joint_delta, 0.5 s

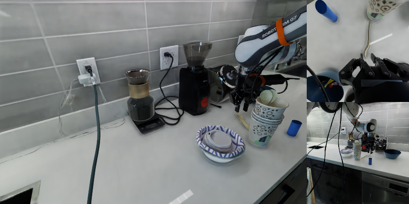R joints -15 43 22 -86 -17 121 5, 691 36 48, -7 0 -100, -14 99 1, 37. Camera 85 400 429, 88 6 -47, 4 -100 -6

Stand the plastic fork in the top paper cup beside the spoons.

R504513488468484554501499
